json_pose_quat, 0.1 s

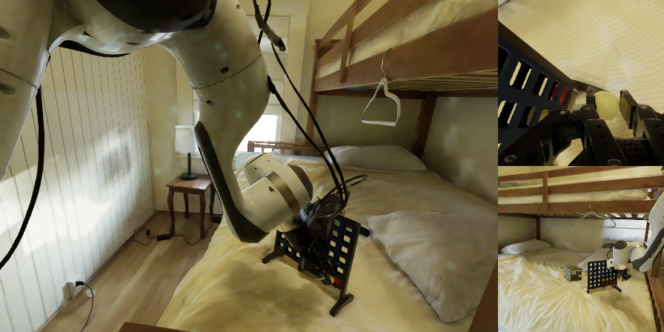R 578 -223 212, 20 -54 -82, -98 -2 -22, 30. Camera 32 -293 640, 83 48 -28, 51 -86 4
{"arm": {"position": [0.578, -0.223, 0.212], "rotation": [0.120, 0.661, -0.689, 0.274], "gripper": 0.030}}

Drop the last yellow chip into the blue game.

{"arm": {"position": [0.569, -0.221, 0.240], "rotation": [0.066, 0.583, -0.771, 0.249], "gripper": 0.000}}
